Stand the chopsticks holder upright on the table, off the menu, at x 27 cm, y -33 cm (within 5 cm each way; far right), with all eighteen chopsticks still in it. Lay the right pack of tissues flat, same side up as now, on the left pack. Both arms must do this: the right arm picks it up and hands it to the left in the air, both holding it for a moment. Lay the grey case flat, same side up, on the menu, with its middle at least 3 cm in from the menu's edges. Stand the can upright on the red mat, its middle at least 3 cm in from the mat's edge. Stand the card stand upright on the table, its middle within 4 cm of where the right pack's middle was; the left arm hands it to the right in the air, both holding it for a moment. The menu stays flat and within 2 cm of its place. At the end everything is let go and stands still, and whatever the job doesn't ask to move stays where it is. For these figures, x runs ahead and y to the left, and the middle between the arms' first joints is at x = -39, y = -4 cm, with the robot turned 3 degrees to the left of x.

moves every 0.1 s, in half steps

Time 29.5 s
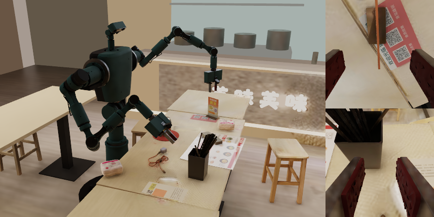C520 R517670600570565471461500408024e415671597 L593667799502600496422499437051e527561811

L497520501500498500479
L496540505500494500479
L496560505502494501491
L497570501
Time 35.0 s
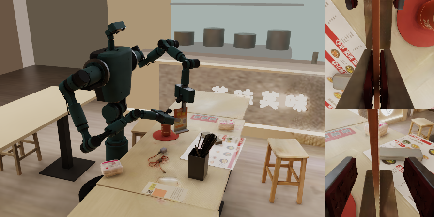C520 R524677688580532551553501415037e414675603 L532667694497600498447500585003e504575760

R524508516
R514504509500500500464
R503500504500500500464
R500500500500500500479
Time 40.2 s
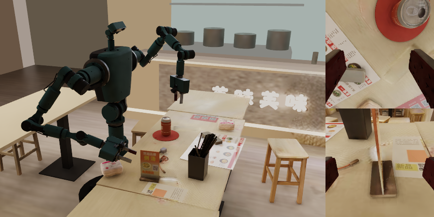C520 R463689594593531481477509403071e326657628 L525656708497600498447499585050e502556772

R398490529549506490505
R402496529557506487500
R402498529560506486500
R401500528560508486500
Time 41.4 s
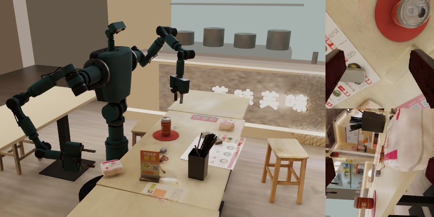C520 R413703609600507496492599488074e311632632 L525656708497600498447499585050e502556772

R495566502531504486500
R497542501519502491500
R500518500509500495500
R500506500
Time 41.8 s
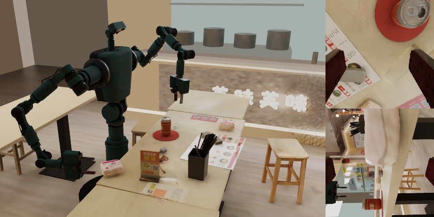C520 R412711610600503495497600500074e315642630 L525656708497600498447499585050e502556772

hold
hold
hold
R518500500
R534500498
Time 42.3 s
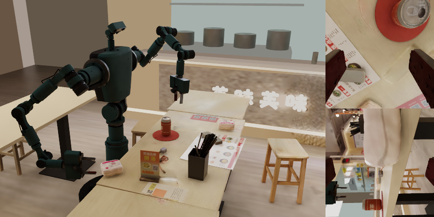C520 R414711609600503495497600500074e316643630 L525656708497600498447499585050e502556772

R546500497
R552500498
R543500498
R531500499
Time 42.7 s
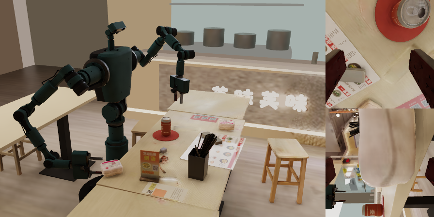C520 R423711609600502495498600500074e318646630 L525656708497600498447499585050e502556772

R525500498
R523500498
R513500500500500500460
R504500500500500500460
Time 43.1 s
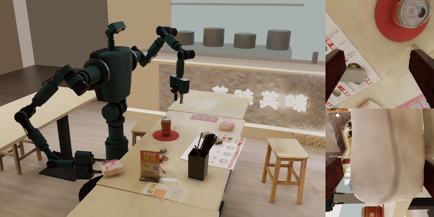C520 R427711609600502495498600500051e319648629 L525656708497600498447500585050e502556772

R500500500500500500460
R500500500500500500460
R500502500502500501460
R500500500500500500460
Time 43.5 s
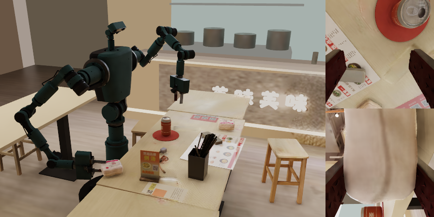C520 R427712609600503495497600501042e319647630 L525656708497600498447500585050e502555772

R500500500500500500460
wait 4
R500478500 L504502497489502495528
R500458500 L504504495479502488528
R509436504 L508504493465504481514
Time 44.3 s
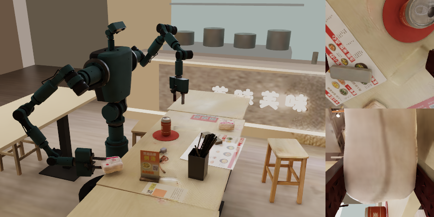C520 R428705609600503495498600501042e317644630 L526657707503599487448513585078e502552778

R518422508 L510506489452506475500
R544412519 L512504488445504472500
R564412528 L511504485443504471500
R575414533 L509504486443506471500
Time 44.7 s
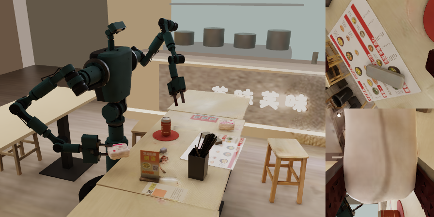C520 R438687613600503495497600501042e313638632 L528659703521583448459555572078e506547790

R580418537500496500490 L510508489442508473500
R589432546500490500490 L510510489442506473500
R595446551501484498490 L507510490443506471500
R599466557501478498490 L504512491445506472500
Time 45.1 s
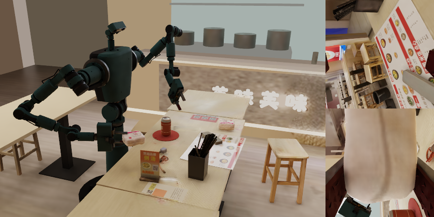C520 R458675624600503504497600501042e318646631 L531659700533547418479588542078e518560791

R603476564499476497490 L505514494444506474500
R602480565498474499490 L504516495447506475500
R602482565500474500490 L503516495453504478500
R603482564499474497490 L500512496467504485500
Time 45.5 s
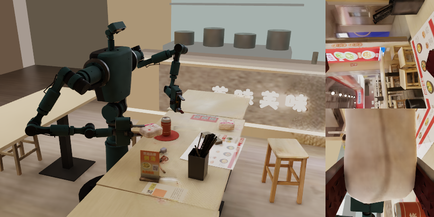C520 R479671638597502523498600501042e336664618 L532661699534508406497600507078e530588788

R603480564499472497490 L498512499477502492500
R603480564499472497490 L500506500489500495500
R603482564499474497490 L497504501
R603482564499474497490
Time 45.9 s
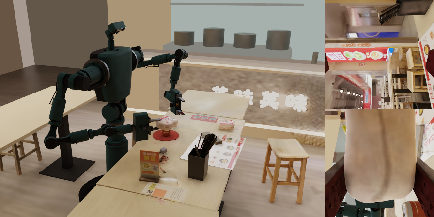C520 R501668652591501542499600501042e365674603 L532662699534500406500600501078e531596787

R603480564498474499490
R603480564498474499490
R603480564499474497490
R594482555499476497490
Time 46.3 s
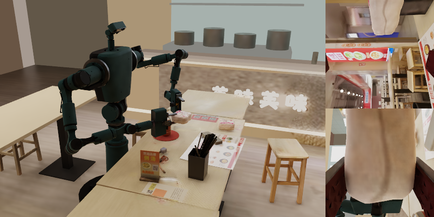C520 R522665666581501559499600501042e397671591 L532662699534500406500600501078e531596787

R583482550499478497490
R559488534500486500490
R538490522500490500490
R518494513
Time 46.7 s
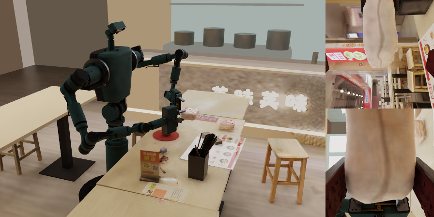C520 R533663672574501567499600500042e416663587 L532662699534500406500600501078e531596788

R506496501
hold
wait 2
L510500483500508500500
L522500466500516500500
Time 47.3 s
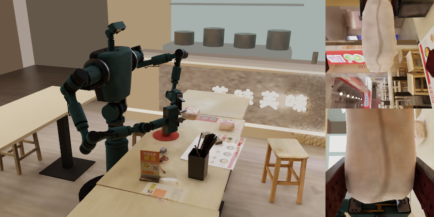C520 R534663672574501567499600500042e417662586 L534662696530500405500600501078e531595787

L527500457500516500500
L524500454500514500500
L515500458500508500500
L510500465
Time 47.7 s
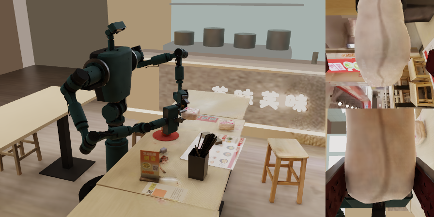C520 R534663672574501567499600500042e417662586 L539662688523500403501600500078e530594785

L507500470
L506500472
L503500484500502500460
L500500496500502500460
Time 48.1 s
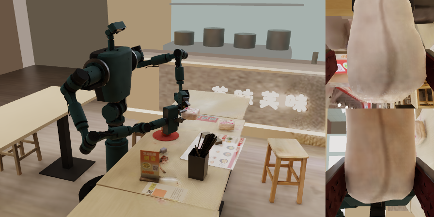C520 R534663672574501567499600501042e417662586 L539662683522500402500600500055e529595783

L500502500500500500460
L500500500500500500460
R500500500498500499463 L500500500500500500462
R500500500498500499463 L500500500500500500462
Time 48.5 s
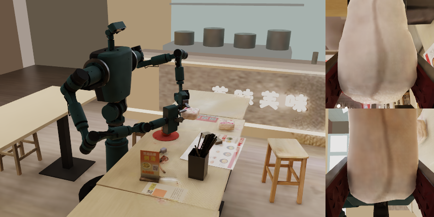C520 R534662672574500567499600501039e417662586 L539662683522501402500600501039e529595783

R500502500500500500463 L500500500500500500462
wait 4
R500500500500500500535
R500498500500500500535
R500498500500500500527
R500500500500500500509
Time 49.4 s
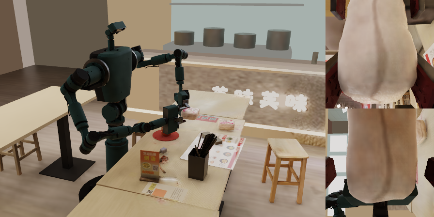C520 R534663672574500567499600501072e416662586 L539662683522501402500600501039e529595783

R487500490
R477498478
R460500463 L517500517
R448500451 L532500535
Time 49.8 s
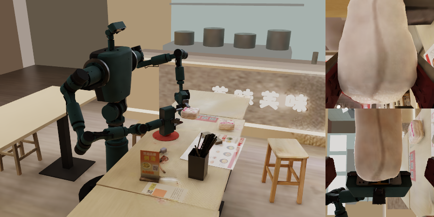C520 R528663667574501567499600500072e410660581 L541662685521500402500600500039e530595785

R447504449 L558504560502492501490
R448502451 L574510577501486503490
R462502464 L587520587505472504490
R474502475 L593528590506460505490
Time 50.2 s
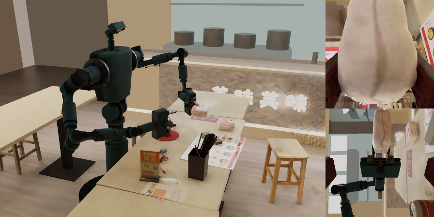C520 R518663658574501567499600500072e400656575 L557665701536503407498600503039e534595796

R487500490 L594534591506454507490
R497500496 L594536592507452508490
L592538592507452508490
L592536592507452508490
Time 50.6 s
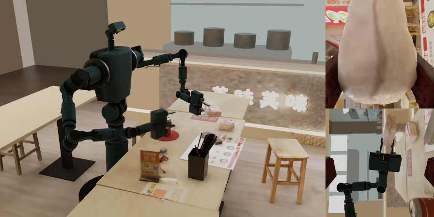C520 R517663657574501567499600500072e399655574 L577673721566511426492599507039e537599805

L591536593507452508490
L591536593507452508490
L590538591507452508490
L590536591506452507490
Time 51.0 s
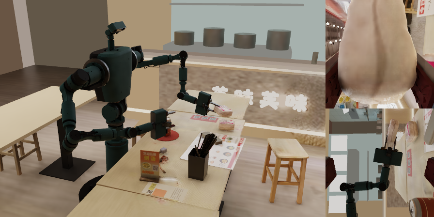C520 R517663657574501567499600500072e399655574 L597680741587518454484598507039e537603808

L568544572505462504490
L549552552505472504490
L521560525503486504490
L504558506
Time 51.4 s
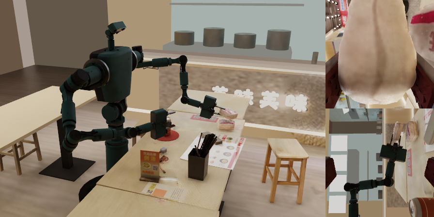C520 R517663657574501567499600500072e399655574 L606691751593521471480598507039e537610807

L497548501
L498532499
L498516499
L498506499
